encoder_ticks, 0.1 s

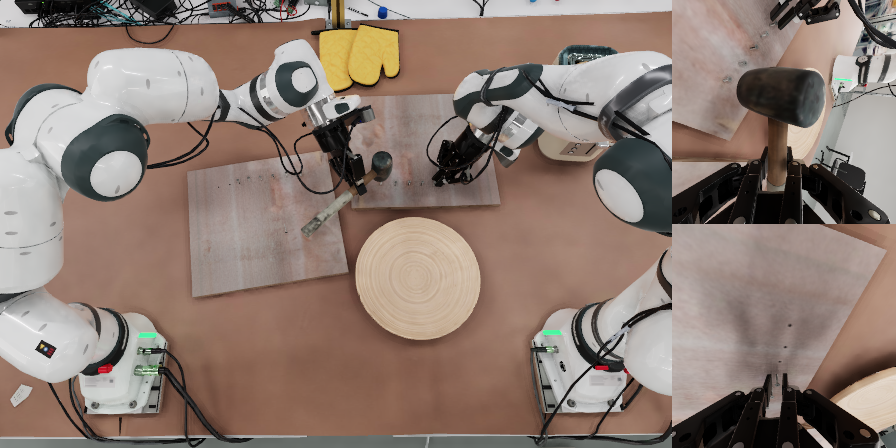R joints 57 22 -33 -134 62 131 52, 399 -245 39, -25 44 -87, -95 -27 14, 18. L joints -30 43 -16 -90 -41 108 30, 337 -33 123, -68 -42 -60, -44 -42 79, 26. Camera -97 -4 1034, 36 3 -93, -1 -100 -3
2693,2298,1676,528,2753,3542,2640,18,1707,2535,1871,1021,1578,3282,2391,26

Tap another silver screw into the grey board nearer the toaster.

2707,2254,1658,515,2712,3538,2675,18,1707,2535,1871,1021,1578,3282,2391,0
